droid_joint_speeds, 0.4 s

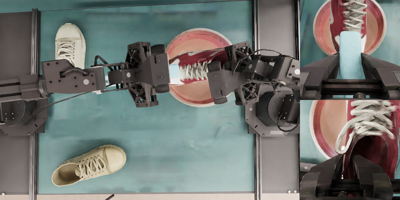R joints -20 -27 31 -1 73 -35, 97 -224 225, 10 21 -97, 96 24 16, 11. L joints 8 4 0 7 43 -1, 95 -46 265, 17 -67 -72, -98 -14 -10, 30. Camera 4 -9 854, 3 0 -100, 0 -100 0

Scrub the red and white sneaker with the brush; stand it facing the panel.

[0.08, -0.01, 0.04, -0.05, -0.04, 0.13, 1.00, 0.38, -0.01, 0.10, -1.12, -0.02, 0.68, 1.00]
